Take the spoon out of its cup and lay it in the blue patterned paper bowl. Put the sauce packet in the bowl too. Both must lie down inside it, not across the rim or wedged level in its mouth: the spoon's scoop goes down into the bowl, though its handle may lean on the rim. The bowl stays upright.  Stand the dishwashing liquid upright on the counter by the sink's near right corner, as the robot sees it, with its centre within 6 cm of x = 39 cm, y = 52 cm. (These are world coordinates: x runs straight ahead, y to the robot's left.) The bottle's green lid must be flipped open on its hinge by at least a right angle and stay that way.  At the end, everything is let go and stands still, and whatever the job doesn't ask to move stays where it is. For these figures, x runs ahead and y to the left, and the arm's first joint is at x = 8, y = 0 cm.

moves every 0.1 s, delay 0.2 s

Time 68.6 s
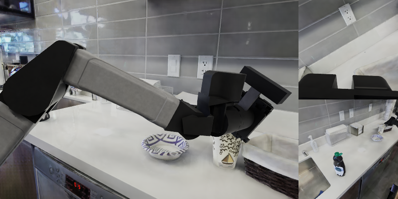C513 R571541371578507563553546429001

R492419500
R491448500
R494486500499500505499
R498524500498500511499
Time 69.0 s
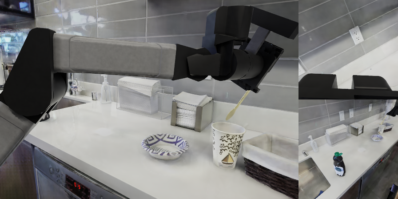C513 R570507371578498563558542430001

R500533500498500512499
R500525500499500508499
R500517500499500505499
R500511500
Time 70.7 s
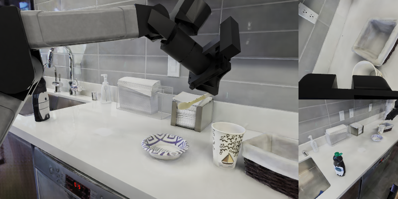C513 R544535375575563520467562429001

R471534487505521510499
R487518491505515500499
R502503495506510492499
R510494498506508488499
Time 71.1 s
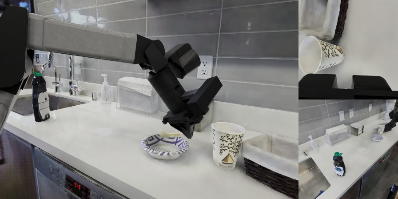C513 R530561371556583504437546437001

R515485501507506486499
R517480502506505485499
R515479501505504487499
R513481500504504489499
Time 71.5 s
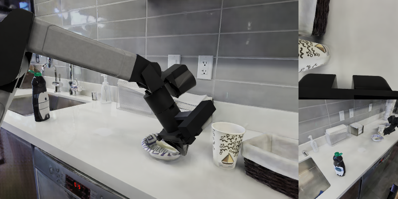C513 R530569371557582504435547440001

R511481500503503490499
R509482499503503491499
R507481498503503492525
R506480498502503493525
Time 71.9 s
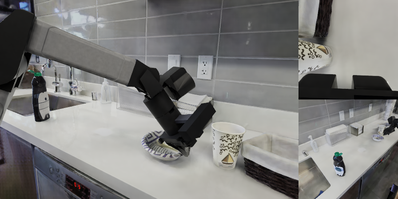C513 R531570371560580505437551441001

R506479498502503493520
R507476499503503492500
R507476499503503492500
R507476499503503492500
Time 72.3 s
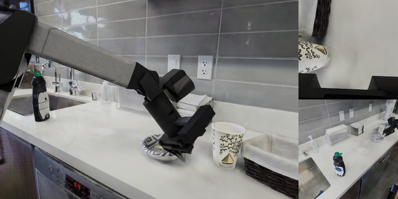C513 R531571371559580504436550441027

R507476499503503493500
R507479500503502494500
R505488500502501496500
R503496500
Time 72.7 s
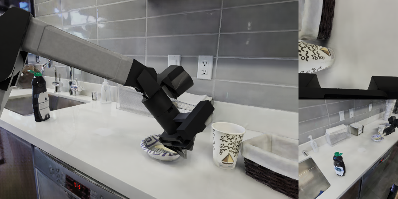C513 R532566371564577505438554443027

hold
hold
R500502499
R500502499
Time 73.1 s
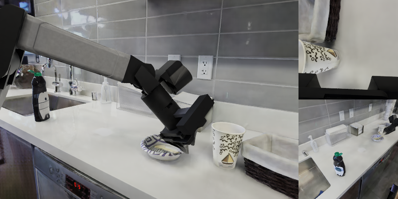C513 R533564371565576505439556444027

R500502499
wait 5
R500488497
R501474493
R489460489
R477451485
R463451479
R456449478
R467467483499499503500
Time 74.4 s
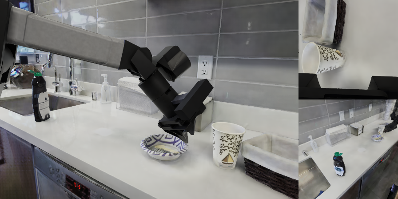C513 R529552369567574505440558445027

R479486489498499504500
R489502494498499505500
R493508495498499506500
R495506496498499505500
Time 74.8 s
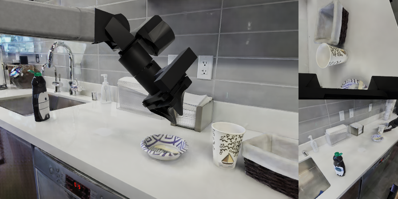C513 R522542366568573506441559445027

R496505497499499504500
R498503498499499503500
R500503499
R501502501
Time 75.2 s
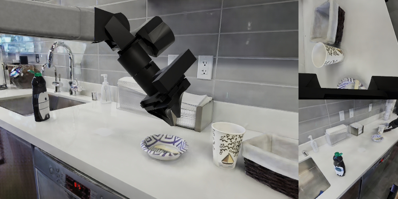C513 R521543364566575504439557445027

R501503501
R501505502
R501505502
R500503501
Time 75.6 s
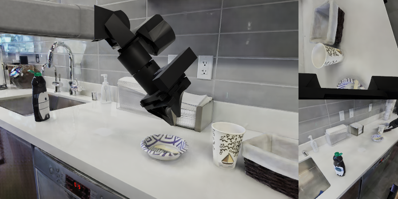C513 R521542364565576504439556444027

hold
hold
hold
hold
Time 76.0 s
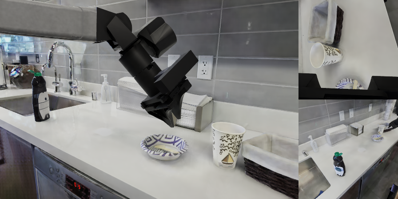C513 R521543364565576504438555444027

hold
hold
hold
hold
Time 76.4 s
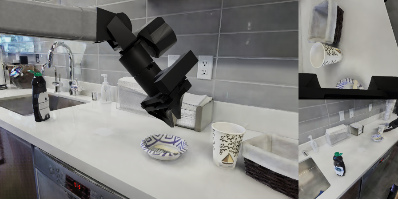C513 R521543364565576504438555444027

hold
hold
hold
hold
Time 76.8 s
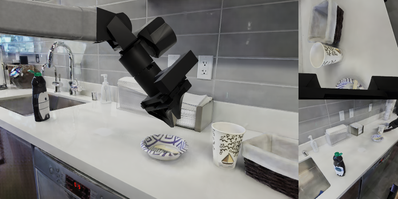C513 R521543364565576504438555444027

hold
hold
hold
hold
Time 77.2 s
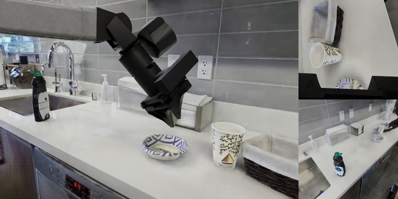C513 R521543364565576504438555444027

done
